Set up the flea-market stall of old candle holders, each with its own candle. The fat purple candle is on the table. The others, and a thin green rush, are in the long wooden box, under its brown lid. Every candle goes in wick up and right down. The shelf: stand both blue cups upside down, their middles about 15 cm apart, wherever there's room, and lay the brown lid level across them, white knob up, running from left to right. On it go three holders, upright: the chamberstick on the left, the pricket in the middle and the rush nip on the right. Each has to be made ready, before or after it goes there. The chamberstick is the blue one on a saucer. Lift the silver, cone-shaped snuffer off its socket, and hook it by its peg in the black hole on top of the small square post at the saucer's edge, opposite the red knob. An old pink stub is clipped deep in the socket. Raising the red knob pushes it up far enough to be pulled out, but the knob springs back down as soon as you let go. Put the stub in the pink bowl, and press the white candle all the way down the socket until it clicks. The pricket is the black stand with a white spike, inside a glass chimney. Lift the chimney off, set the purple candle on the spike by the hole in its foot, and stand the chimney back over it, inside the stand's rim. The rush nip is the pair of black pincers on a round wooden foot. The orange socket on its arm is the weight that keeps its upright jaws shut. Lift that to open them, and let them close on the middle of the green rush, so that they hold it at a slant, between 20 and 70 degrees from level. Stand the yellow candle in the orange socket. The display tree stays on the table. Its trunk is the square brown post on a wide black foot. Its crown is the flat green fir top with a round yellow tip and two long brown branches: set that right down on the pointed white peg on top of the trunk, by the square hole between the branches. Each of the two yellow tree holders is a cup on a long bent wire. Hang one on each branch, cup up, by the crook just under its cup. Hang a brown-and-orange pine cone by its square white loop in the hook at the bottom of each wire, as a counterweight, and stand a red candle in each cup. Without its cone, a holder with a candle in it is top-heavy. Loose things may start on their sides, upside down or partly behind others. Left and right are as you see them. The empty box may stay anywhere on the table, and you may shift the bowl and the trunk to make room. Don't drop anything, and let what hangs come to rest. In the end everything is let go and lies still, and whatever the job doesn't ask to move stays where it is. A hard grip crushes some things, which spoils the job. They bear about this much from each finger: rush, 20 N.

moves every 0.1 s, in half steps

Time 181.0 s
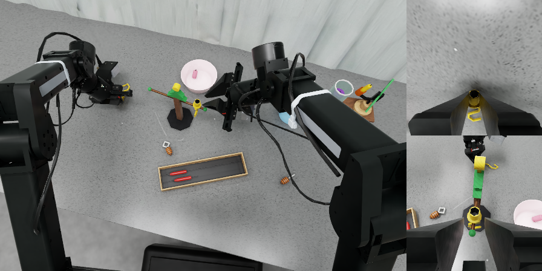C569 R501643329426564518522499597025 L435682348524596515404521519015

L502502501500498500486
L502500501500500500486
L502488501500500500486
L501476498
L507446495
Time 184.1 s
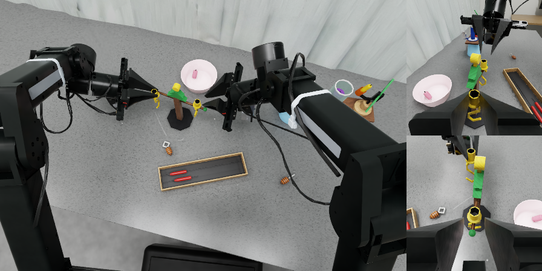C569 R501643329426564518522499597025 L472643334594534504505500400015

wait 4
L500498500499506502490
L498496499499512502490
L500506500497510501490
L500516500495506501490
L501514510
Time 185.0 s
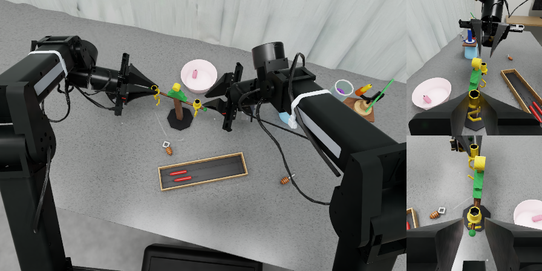C569 R501643329426564518522499597025 L472641336594533500499500400015

L503512515
L503518515
L500522512
L499522509
L500522504
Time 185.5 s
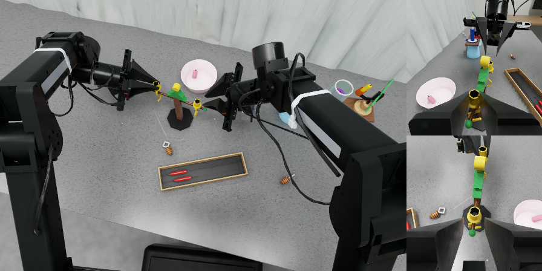C569 R501643329426564518522499597025 L473643339594533499499501400015

L499526502
L500524500
L500520500
L500516500
L498516499
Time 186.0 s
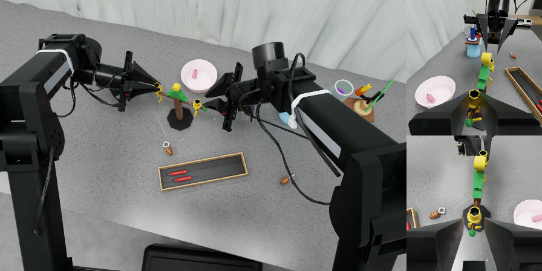C569 R501643329426564518522499597025 L473644340594533499499500400015

L498514499
L498514499
L498514499
L498514499
L497510501
L497506501
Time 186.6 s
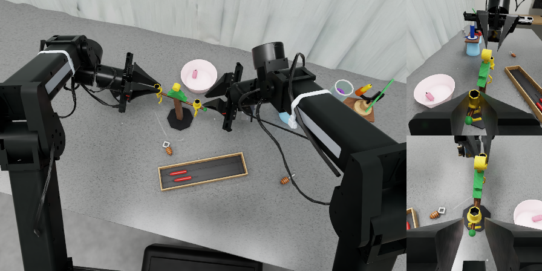C569 R501643329426564518522499597025 L473646340594534499499500400015

hold
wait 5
L500500500500500500514
L500500500500500500513
L500500500500500500510
hold
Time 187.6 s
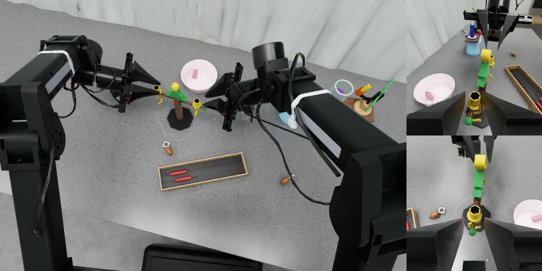C569 R501643329426564518522499597025 L473646339594534499499499400026

L488494500
L478490501
L461486500
L452484500
L460490486509512512500
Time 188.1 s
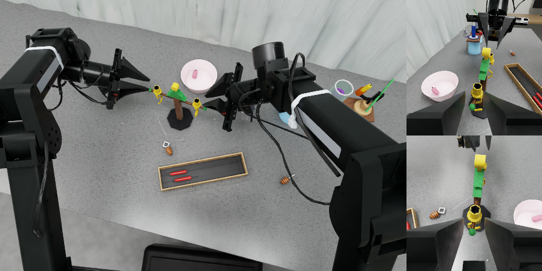C569 R501643329426564518522499597025 L465643340594535499499501400026

L472496472520524526500
L496518451532538540500
L511534437541546549500
L522544434549548552500
L526552439551548551500
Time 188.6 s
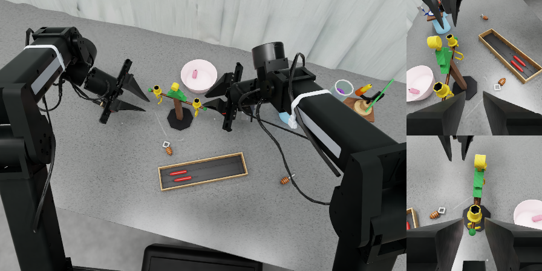C569 R501643329426564518522499597025 L465651326574566484464519409026

L527562442550548553500
L527566446552546554500
L527566453551544551500
L529564462549542547500
L527558474546538541500
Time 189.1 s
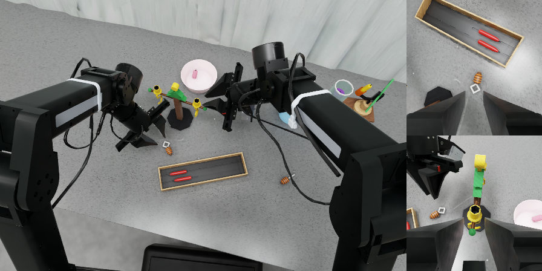C569 R501643329426564518522499597025 L473667309536593489425522438026

L523552481542534536500
L515538497534526529500
L511528509529520522500
L504510514519510511500
L501498514511504504500
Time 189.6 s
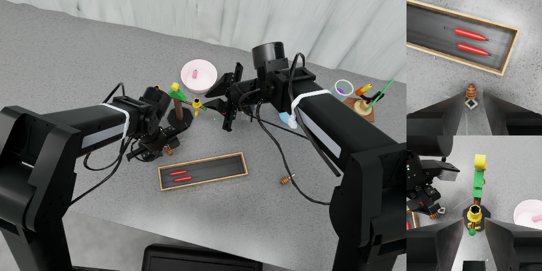C569 R501643329426564518522499597025 L475676305518598501412516456026

L502494513507500500500
L503494511506500501500
L501494510
L501494510
L501494505
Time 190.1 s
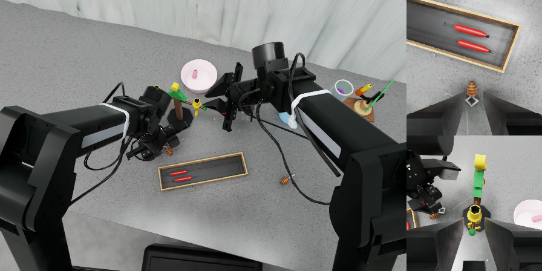C569 R501643329426564518522499597025 L475676306517598502412517456026

L501494505
L501496503
hold
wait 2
L503512502499498497500
L507524504497494498500
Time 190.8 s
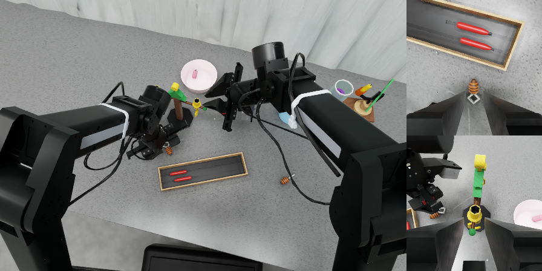C569 R501643329426564518522499597025 L475676307518598504412518456026

L510534503495496497500
L508538498
L508530498
L505522499
L504512498498500499474
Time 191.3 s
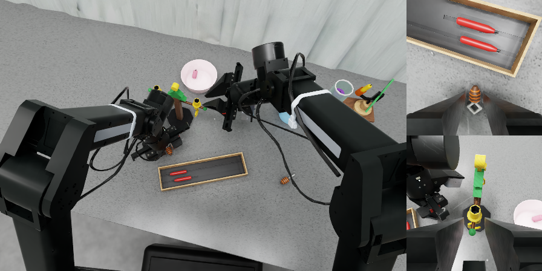C569 R501643329426564518522499597025 L477682308518598503413517454021

L502508497498500499473
L502506497498500499485
L502504497498500499485
L502492497498500499485
L500480496
L500456500507506495490
L500436504518510490490
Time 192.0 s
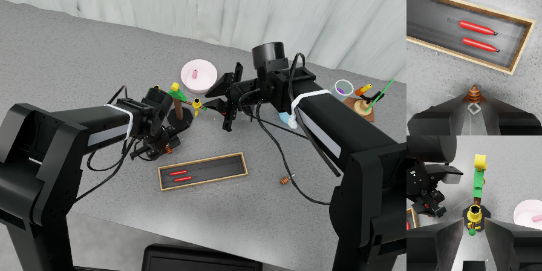C569 R501643329426564518522499597025 L477677307520598506412520456016

L498438520541526482490
L495448536563538476490
L492458549577544480490
L496458558584544484490
L497460561584542491490
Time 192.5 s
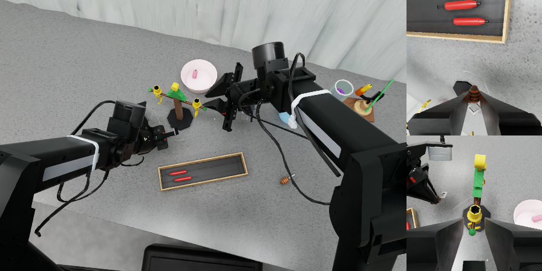C569 R501643329426564518522499597025 L474669313539582541410544497016

L496458562584538496490
L495458560582534502490
L494464554579532507490
L493468552577528510490
L494470550575524514490
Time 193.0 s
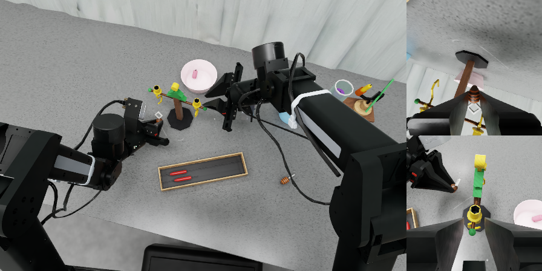C569 R501643329426564518522499597025 L471664325549551570413529540016

L495472544566520513490
L494474538559516514490
L493490535539510509490
L492506533522508506490
L496516519511506502490
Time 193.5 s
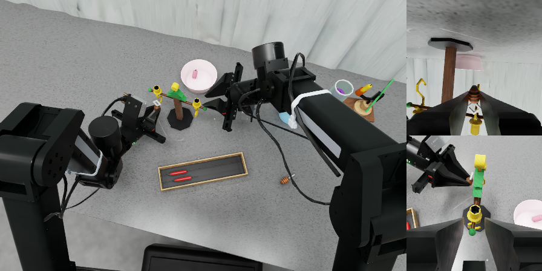C569 R501643329426564518522499597025 L468664335552531580415508552016

L500524504504504500490
L504514498
L504502498
L504496498
L504496498
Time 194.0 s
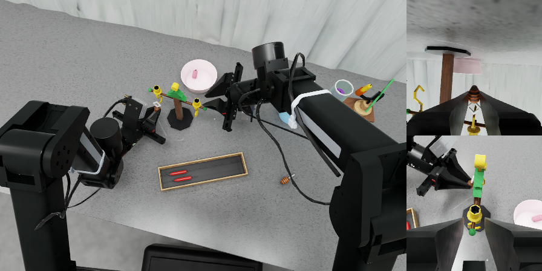C569 R501643329426564518522499597025 L468666335553531579416507553016

L502498497
hold
hold
hold
hold
L497498498495492501490
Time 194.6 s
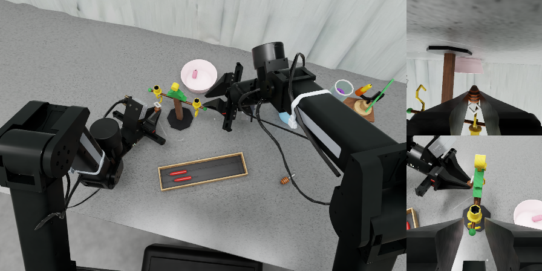C569 R501643329426564518522499597025 L469666335553531579416507554016

L496496495488486505490
L497498505489488503490
L504504514496494500490
L503512515
L503516515
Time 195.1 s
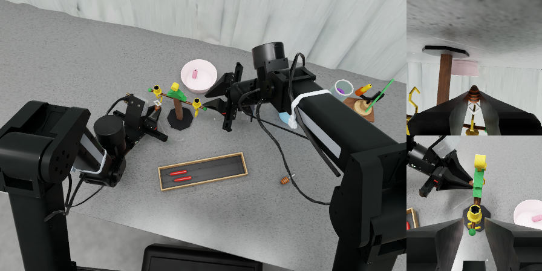C569 R501643329426564518522499597025 L469667337548535581413508549016

L504510509
L503510506
L502512508
L504514509
L503512506
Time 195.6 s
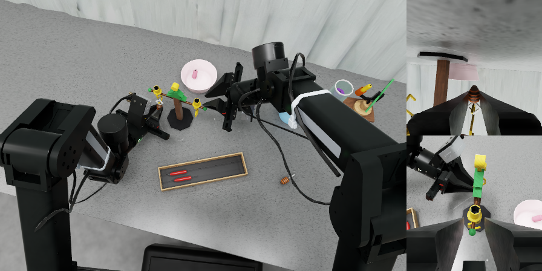C569 R501643329426564518522499597025 L469670339548535580413508549016

L502514501
L500510500
L499504502
hold
hold
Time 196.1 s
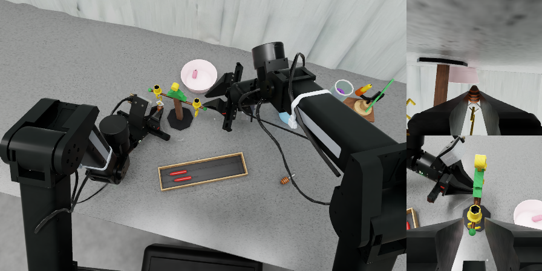C569 R501643329426564518522499597025 L470671339548535580413508549016

hold
hold
L500502500500498500514
L500500500500498500512
L500500500500500500509
hold
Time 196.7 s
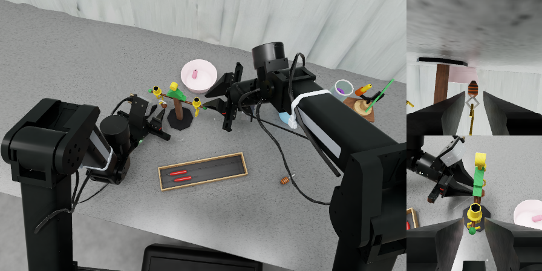C569 R501643329426564518522499597025 L470671339548535581413508548027

L490494482
L479486465
L478476455481494484500
L483468450463488469500
L498480441433474452500
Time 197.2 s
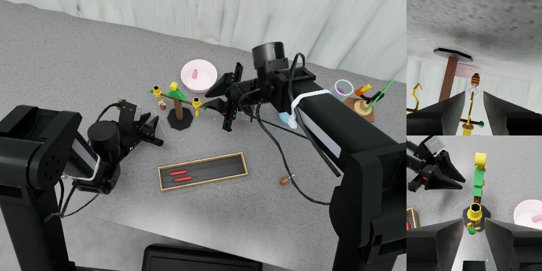C569 R501643329426564518522499597025 L466667329547542577412526540027

L508496431412464441500
L518508425400450441490
L523516421396442444490
L524520419396432453494
L522522418396426460500
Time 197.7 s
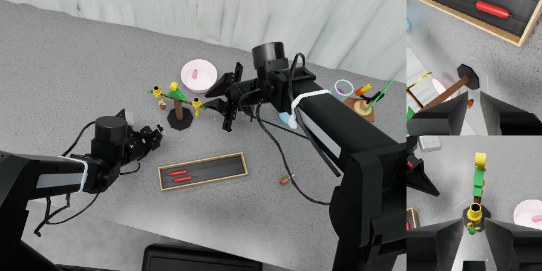C569 R501643329426564518522499597025 L472667312545573552433566466018

L523522421401418472500
L521524420404412481500
L519524423413410493500
L518526429420410502500
L512528444434420510500
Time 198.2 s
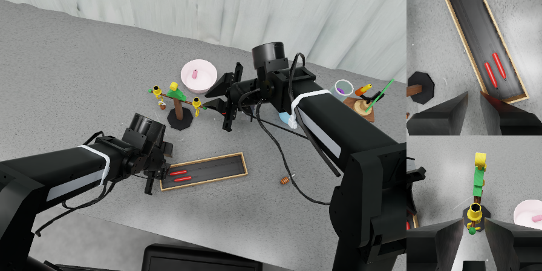C569 R501643329426564518522499597025 L480671296530594520485525404018

L505530452445430514500
L499528467461446514500
L496526479471458513500
L494516487482476510500
L491506492491488507500
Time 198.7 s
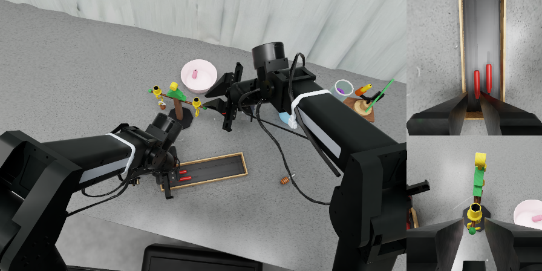C569 R501643329426564518522499597025 L482676292519598505517502401018

L491502492497496505500
L491502492
L493500496
L494498499
L495500497
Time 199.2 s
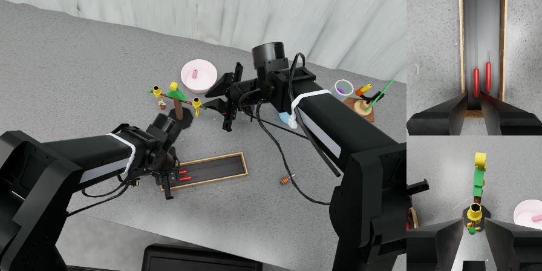C569 R501643329426564518522499597025 L481677291518598505518501402018

L496500495
hold
hold
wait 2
L502504501500502500500
L502512501500506500500
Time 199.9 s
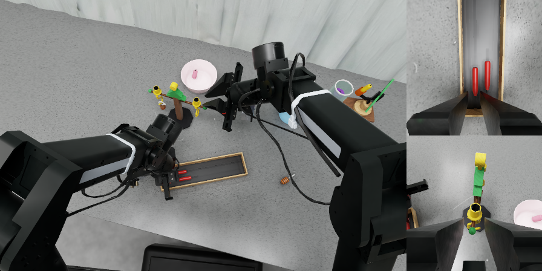C569 R501643329426564518522499597025 L481677291517598504518501402018

L503520502
L504526500
L504522500
L503518502
L502512501500500500483
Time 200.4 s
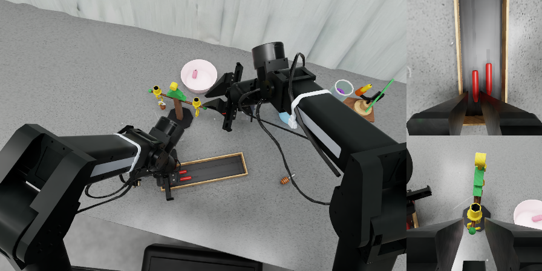C569 R501643329426564518522499597025 L481681291517598504516501401013

L502506501498500499483
L502504501498500499493
L501504498498500499493
L500504496498500499493
L500504496
L502504497
L501504498
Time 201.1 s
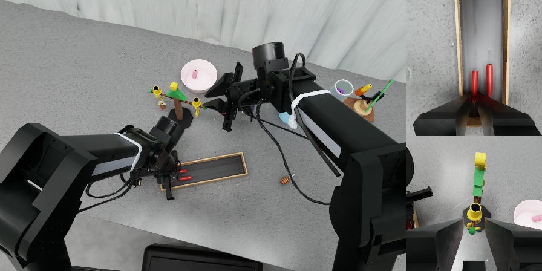C569 R501643329426564518522499597025 L482681291517598504516501401008

hold
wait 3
L499488497
L498476499
L498452503507508500493
L499430509517518498493
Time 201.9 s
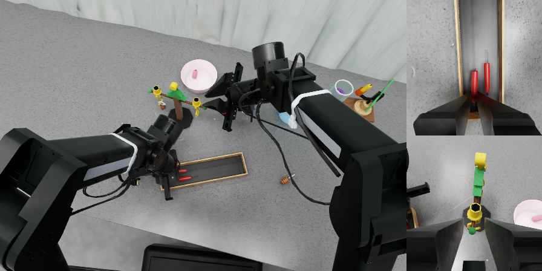C569 R501643329426564518522499597025 L482676291519598505514503401008

L493418535543546502493
L486414556566570506493
L480408581584582515493
L479402599594584522493
L479402608596580538493
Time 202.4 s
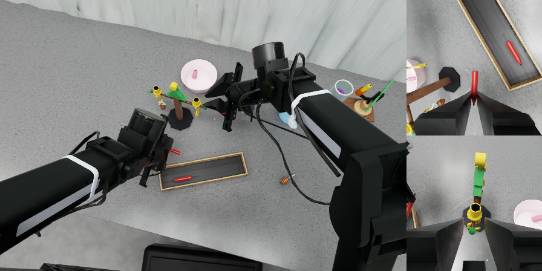C569 R501643329426564518522499597025 L478658304525587543460550423008

L478400612598574546493
L477400611598564558493
L475400610602556564493
L477404607598544571493
L477410602595532574493
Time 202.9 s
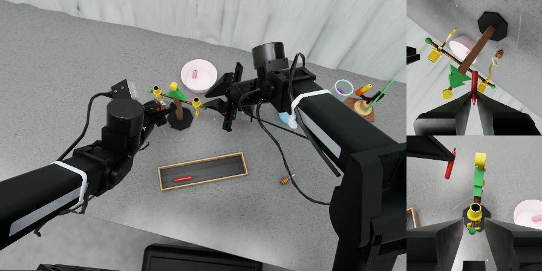C569 R501643329426564518522499597025 L472641328523551583413549494008

L480428581582520569493
L483440564572510563493
L489458542555504548493
L491472527543500537493
L495486516527500521493
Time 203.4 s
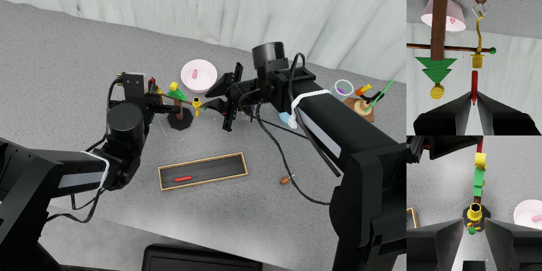C569 R501643329426564518522499597025 L470637339516522596401508514008

L497494510517498510493
L499490506512498503493
L498486503509498501493
L499482502507500500493
L501484503
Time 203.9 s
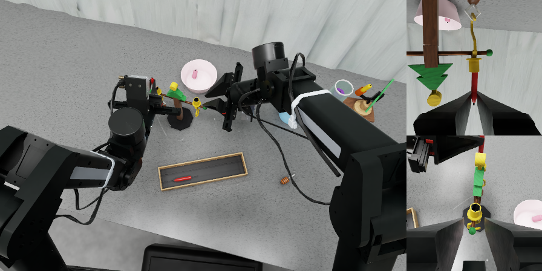C569 R501643329426564518522499597025 L469638340515518597401504514008

L501484503
L501484503
L499488502
L499490502
L502492501
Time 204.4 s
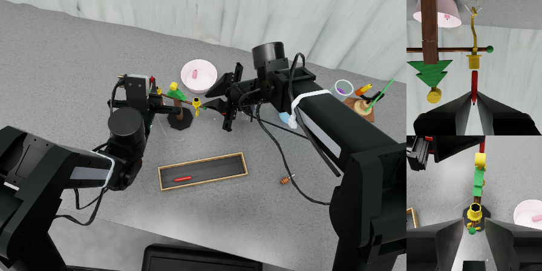C569 R501643329426564518522499597025 L469636340515517597401504514008

L502494501
hold
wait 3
L500500500501500498493
L498502499503500495493
L500506500
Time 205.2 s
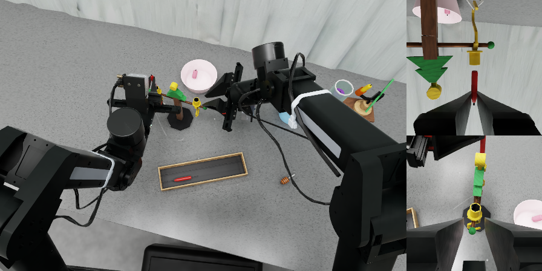C569 R501643329426564518522499597025 L469635340515514598401505514008

L500514500
L500518500
L500520500
L500520500
L500520500
